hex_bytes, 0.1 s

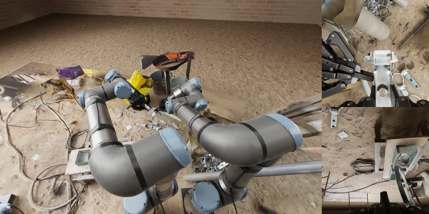R -46 679 605, -78 62 -12, 12 -4 -99, 0. L -98 647 599, 53 85 5, -75 50 -43, 24. Camera 1090, -2 73 68, 100 3 0

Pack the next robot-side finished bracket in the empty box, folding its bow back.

81F8407ED800800800FFE800800800800800800FFA
